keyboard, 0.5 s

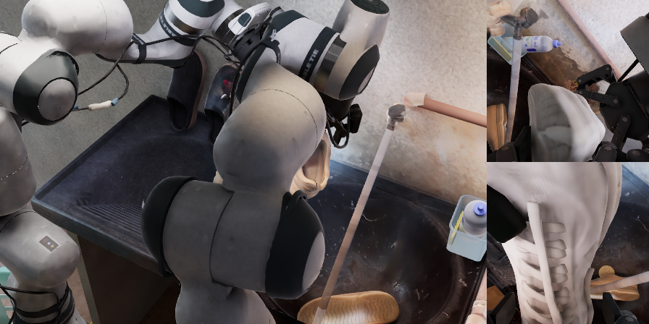R 143 781 957, -17 97 16, 97 13 22, 89. L 119 727 1038, 66 47 -58, -8 -73 -68, 62. Camera 1085, 0 65 76, 100 0 0

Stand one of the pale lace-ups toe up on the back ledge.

R> a1 f1 x40 L> s1 x36
